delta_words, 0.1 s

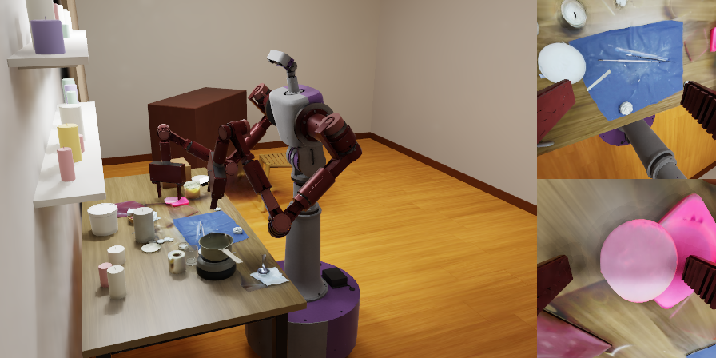R -464 841 2075, 1 100 0, 96 -1 -28, 92. L -213 681 1662, -22 93 31, -19 -35 92, 92. Base. Head 0 57. Camera 873, 0 34 94, 100 0 0

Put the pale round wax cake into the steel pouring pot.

R right 0 ccw 1 close 1 L right 0 tipaway 0 B500500500 E500500
